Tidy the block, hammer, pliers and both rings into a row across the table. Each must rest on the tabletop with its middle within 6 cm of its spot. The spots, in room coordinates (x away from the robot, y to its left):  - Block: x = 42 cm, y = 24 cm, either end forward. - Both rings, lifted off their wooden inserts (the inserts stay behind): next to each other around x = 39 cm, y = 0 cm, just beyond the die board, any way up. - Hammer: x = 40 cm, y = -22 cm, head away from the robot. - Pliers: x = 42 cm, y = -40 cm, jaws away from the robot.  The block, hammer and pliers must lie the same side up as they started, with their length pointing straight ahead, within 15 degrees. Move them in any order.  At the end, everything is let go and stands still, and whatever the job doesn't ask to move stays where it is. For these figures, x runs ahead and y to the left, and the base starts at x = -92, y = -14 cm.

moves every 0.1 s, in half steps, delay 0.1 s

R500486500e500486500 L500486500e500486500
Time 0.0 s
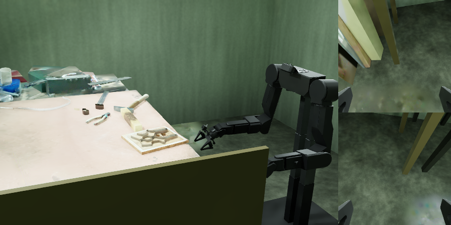C520 R544753785418555481467484593099e652729831 L595752658424553463465515592099e707729694

R499468497e498472499 L503472499e502472501
R499456497e498458499 L503458499e502460501
R498444499e498448499 L501446498e500448500
R498434499e498438499 L500436500e500438500
R498426499e498430499 L500430500e500430500
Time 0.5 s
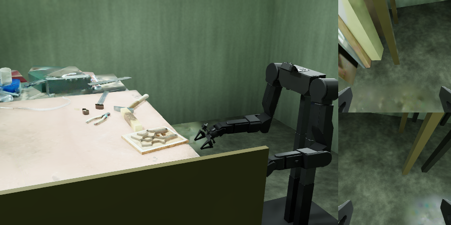C520 R544752786419555481467484593099e652727831 L595750658424553463465515592099e707727694

R496418499e498422499 L500424500e500422500
R496412499e501414498 L499412497e502414501
R496418499e501414498 L499418497e501414503
R496432499e501420498 L498432499e500422504
R496446499e500428496 L500448500e500428506
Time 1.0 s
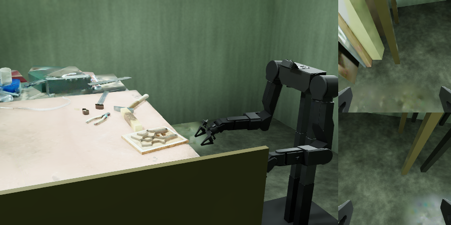C520 R544745786419555481467484593099e652723831 L595744658425554462465515592099e707723693

R496454499e501434496 L500454500e500434506
R498460499e500440496 L500460500e500440504
R498460499e500446496 L500466500e499446504
R498460499e499450497 L503470499e499452504
R498460499e498456499 L503468499e501458503
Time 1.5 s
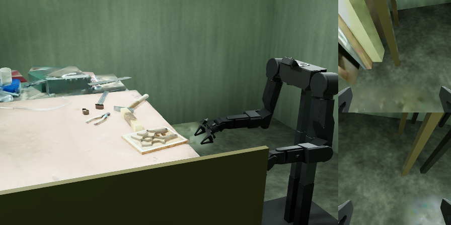C520 R544743786419555481467484593099e652719831 L595742657424553462465515592099e707719693

R498466499e500462500 L499468502e499464502
R498470499e501468498 L499472502e499468502
R498476499e501474498 L499478502e499474502
R500482500e501480498 L499484502e499480502
R499488497 L499490502
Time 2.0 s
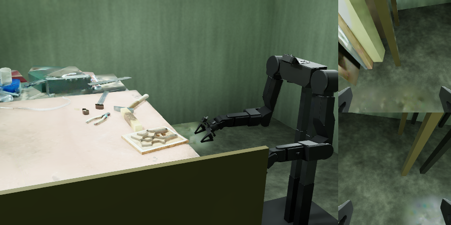C520 R544740786419555481467484593099e652716831 L595738657424553462465515592099e707716693

R499492497 L497494501
R499494497 L497496501
R498494499
R499494497
R497494497
R498494499
hold
R503470499 L503470499
R503440499497500503500 L504442500501500503500
R503394499493498508500 L501390498500500511500
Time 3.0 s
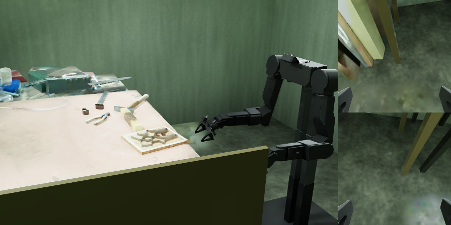C520 R545735785419555481467484593099e652715831 L596736658426556463465515592099e707715693

R503372503491498505500 L504358495501500513500
R500352511492500510500 L506342490499500514500
R496344511493502512500 L505334487496500516500
R496340505490500513500 L498328488497500518500
R498342506490498513500 L500328489497500518500
